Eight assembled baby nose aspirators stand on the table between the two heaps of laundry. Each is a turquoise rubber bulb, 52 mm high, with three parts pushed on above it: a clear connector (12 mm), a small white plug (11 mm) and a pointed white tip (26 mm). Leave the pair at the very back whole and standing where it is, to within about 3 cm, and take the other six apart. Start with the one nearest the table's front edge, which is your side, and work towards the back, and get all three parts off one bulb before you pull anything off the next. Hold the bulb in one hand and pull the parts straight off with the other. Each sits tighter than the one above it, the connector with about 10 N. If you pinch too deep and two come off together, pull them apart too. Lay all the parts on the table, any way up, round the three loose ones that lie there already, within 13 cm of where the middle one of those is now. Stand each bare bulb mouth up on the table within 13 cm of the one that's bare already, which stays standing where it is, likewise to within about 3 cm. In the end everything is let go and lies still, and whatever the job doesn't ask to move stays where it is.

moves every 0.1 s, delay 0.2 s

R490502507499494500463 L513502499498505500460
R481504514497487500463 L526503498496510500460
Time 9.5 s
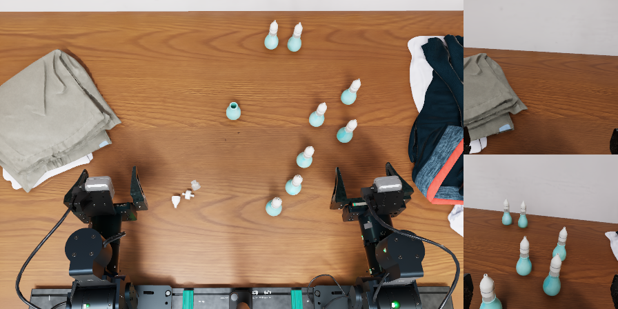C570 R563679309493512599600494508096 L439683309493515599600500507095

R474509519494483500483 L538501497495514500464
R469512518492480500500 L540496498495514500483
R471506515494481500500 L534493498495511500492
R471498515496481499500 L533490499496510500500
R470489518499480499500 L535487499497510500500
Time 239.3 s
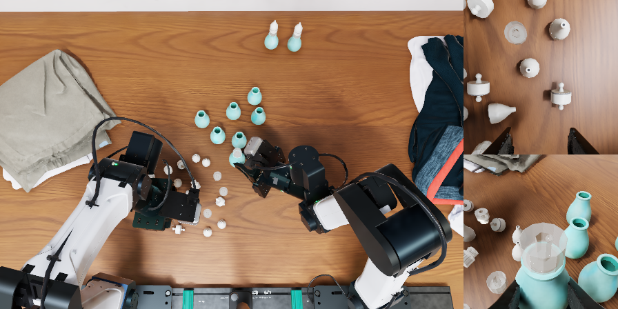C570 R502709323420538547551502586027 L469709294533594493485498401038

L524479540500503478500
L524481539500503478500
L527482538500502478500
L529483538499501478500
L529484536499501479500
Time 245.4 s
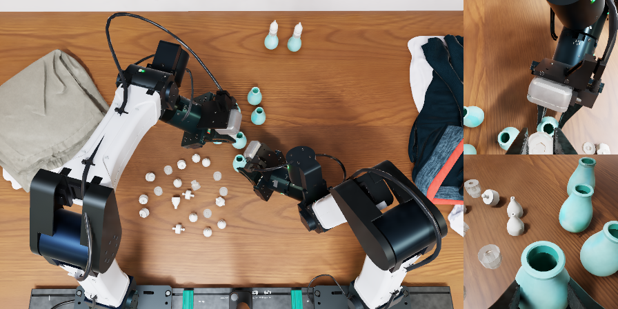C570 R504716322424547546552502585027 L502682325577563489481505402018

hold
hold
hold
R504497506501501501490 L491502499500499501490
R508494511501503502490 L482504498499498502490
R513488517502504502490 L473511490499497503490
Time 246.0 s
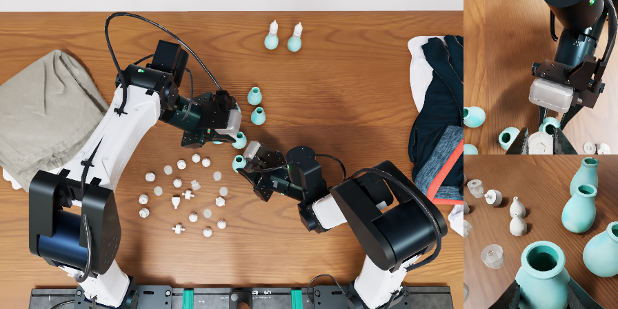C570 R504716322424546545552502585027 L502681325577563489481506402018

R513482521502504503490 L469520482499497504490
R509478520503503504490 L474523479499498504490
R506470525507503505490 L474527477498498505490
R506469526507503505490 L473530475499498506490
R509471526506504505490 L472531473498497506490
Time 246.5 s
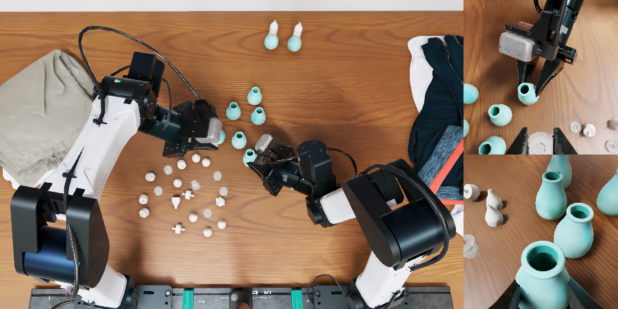C570 R511715327426547549557505582027 L492684320576564493486505401018

R508476525506503505490 L472532473499497507490
R507481524506503504490 L472533472499497507490
R506486522506503504490 L472533472498497507490
R505496520505503504490 L473534471497497507490
R505506518503503504490 L473536471498497507490
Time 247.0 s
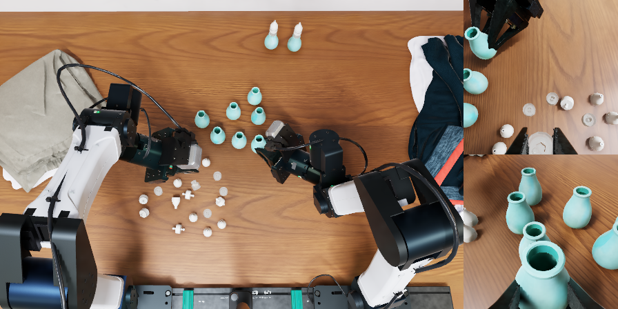C570 R516711334428543554561504579027 L481693310573568497492504400018

R505511516502503503490 L474535471498498506490
R503511513502504503490 L475536471497498506490
R500509512502503503490 L476537471497498506490
R499509510501503503490 L478536471497498506490
R499504509501503503490 L485527478498500505490
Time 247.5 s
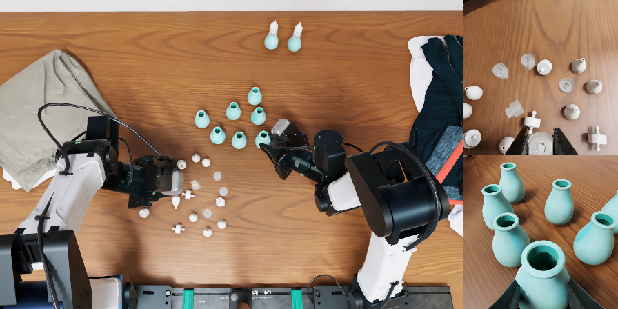C570 R518717337428539557563503577027 L471704300570572501499502400018

R499501509501503502490 L489525482498500505490
R499499510502503502490 L490525484498500504490
R499499510502503501490 L490526482496499504490
R499499510502503501490 L492524482495500504490
R499498510502503501490 L494523483495500503490
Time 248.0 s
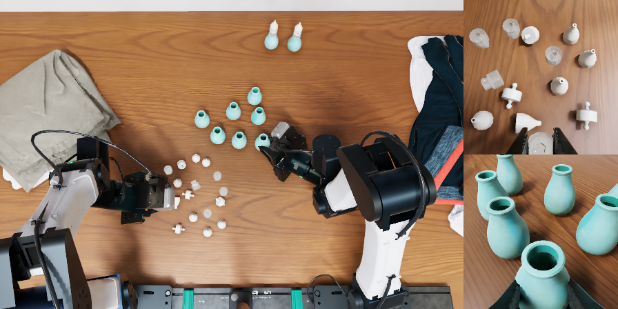C570 R518720337428539558564504577027 L466712296567574504502504400018

R499497510502502501490 L496519485495500503490
R499496510502502501490 L497519486494500502490
R499496509502502501490 L498519487494500502490
R499495509502502501490 L499521487493500502490
R499496509502502501490 L499521486493500502490
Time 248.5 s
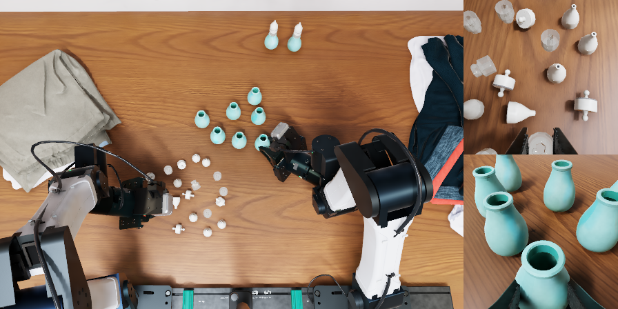C570 R518721337428539558564504577027 L464715295566575506502506400018

R500496508502502501490 L499521486493500501490
R500498505 L500518485493500501490
R500499502 L500515485493500501490
L500512486493500501490
L500512487494500501490
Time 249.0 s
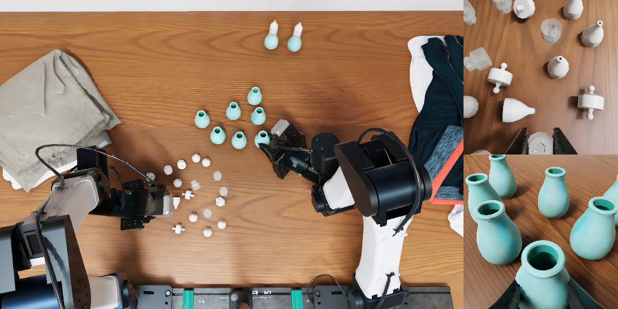C570 R518720339429537560565504576027 L464718295565576505502505400018

L500512487494500501490
L500512487494500501490
L499509490495500501490
L499505494497500501490
L499502498
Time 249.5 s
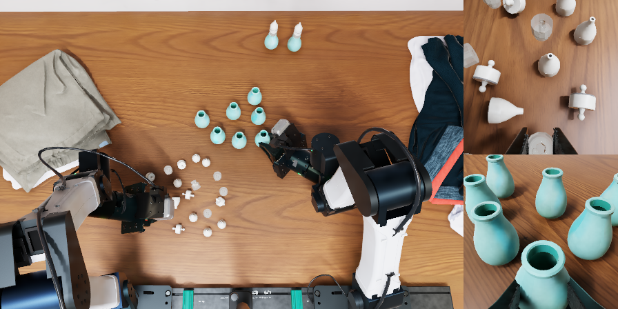C570 R518720339429537560566504575027 L464720292565576502502501400018

hold
hold
hold
hold
R500500500500500500533 L500500500500500500521
R500500500500500500533 L500500500500500500521
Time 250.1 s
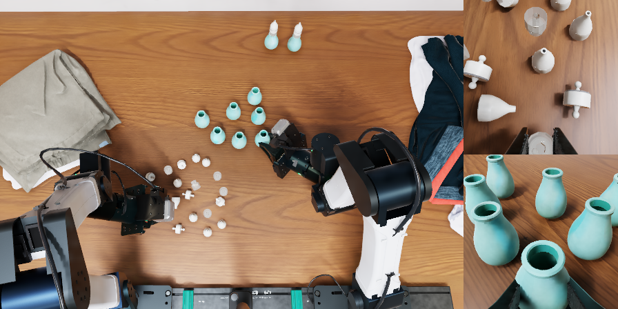C570 R518720339429537560566504575027 L464721292565576501502500400018

R500500500500500500520 L500500500500500500514
hold
hold
hold
L497489500500499499500
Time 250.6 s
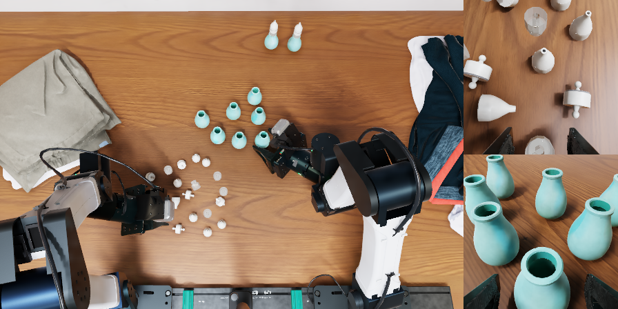C570 R518720339429537560566504575059 L464721292565576501502500400038

L494478500500499498500
R503493497 L490469514503497495500
R506485495 L486463533508496493500
R505483494 L489468534509497493500
R509474493500500498500 L490473535508497492500
R512473490498499496500 L490475537506496490500
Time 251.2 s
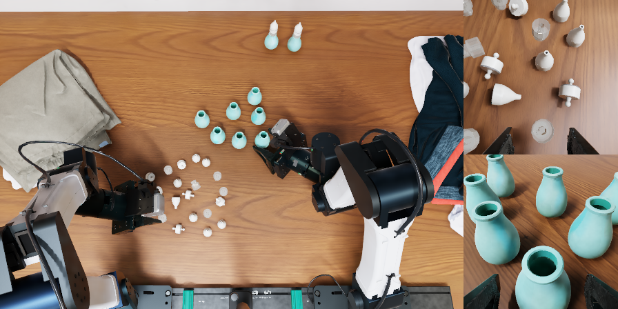C570 R518718339429537560566504575059 L459712295568573503508496400038

R514466490499499495500 L488473543506495489500
R516462494502498495500 L488473546506495489500
R517464496501497495500 L488473546507494489500
R516465500502497495500 L489475545506494489500
R509468504505497497500 L493479533506496491500
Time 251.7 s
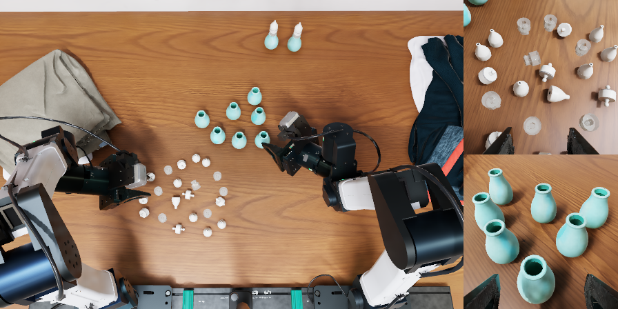C570 R525709336434548557568507573059 L454705309576564509515497401038

R507469505506496498500 L495481529505496492500
R507476502503496498500 L495482526505497492500
R507476503503497498500 L494483527505496493500
R505474504505497499500 L494484524505497494500
R504476503505497499500 L496485521504497495500
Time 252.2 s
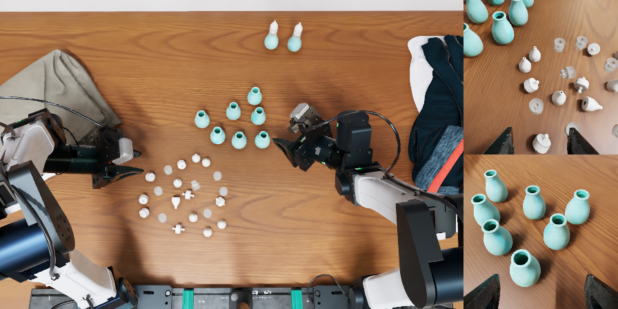C570 R529702338436553556568505573059 L451700319581557515520498402038

R503482501504497499500 L497488516503498496500
R502483501504497500500 L498489514503498496500
R502483501504497500500 L497489513502498496500
R502482501503497500500 L497488514503498496500
R502481501503497500500 L496488515503498496500
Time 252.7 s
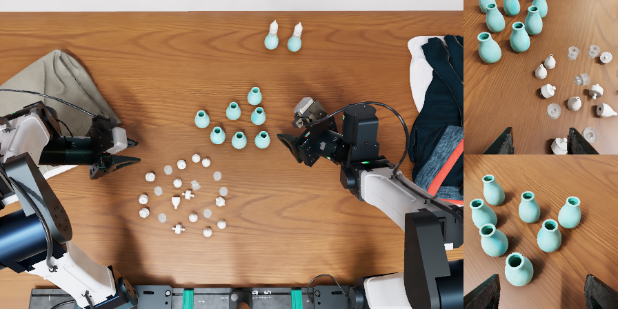C570 R531699338437554555568504574059 L450698323582554518522498403038

R502480501504497500500 L497488515503498496500
R502482501504497500500 L497489513503498497500
R500485500504498500500 L498490510503499498500
R500487500504498501500 L499491508502499498500
R499488499504498501500 L499492507
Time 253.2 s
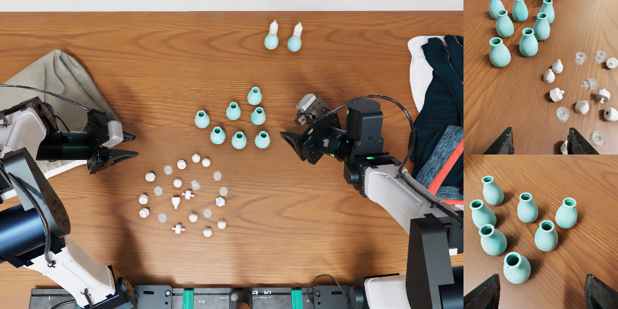C570 R532697339437555555567503574059 L449697326583552520524499403038

R499488499503498501500 L499493507
R499489499503498501500 L499493507
R499490499503498501500 L500494505
R500494500 L500496503
R500497500 L500498501
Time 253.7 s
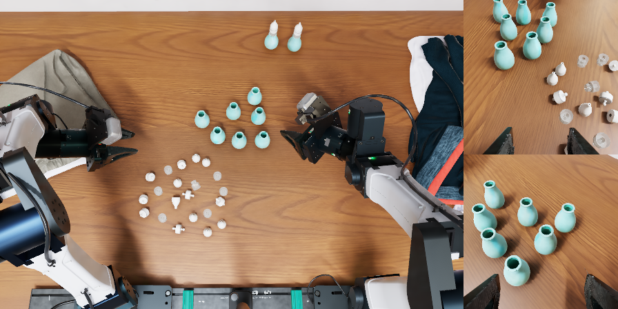C570 R532695339436553555566502575059 L449695327584550521524500403038

hold
hold
hold
hold
hold
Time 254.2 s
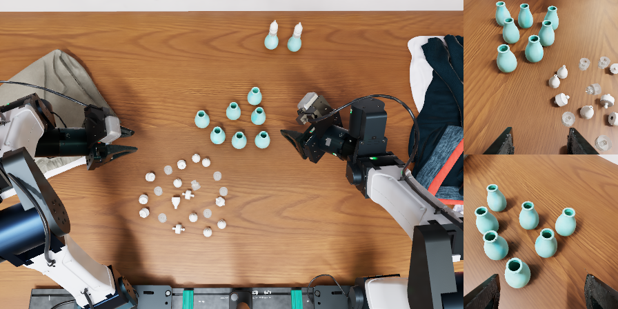C570 R532694339435553555566502575059 L449695328584550521524500403038

hold
hold
hold
hold
hold
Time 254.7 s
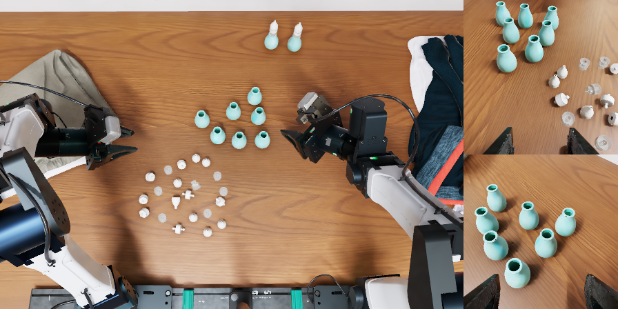C570 R532694339435553555566502575059 L449695328584550521524500403038

hold
hold
hold
hold
hold
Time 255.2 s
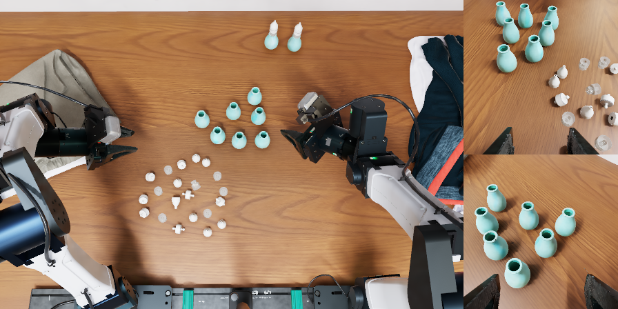C570 R532694339435553555566502575059 L449695328584550521524500403038

done
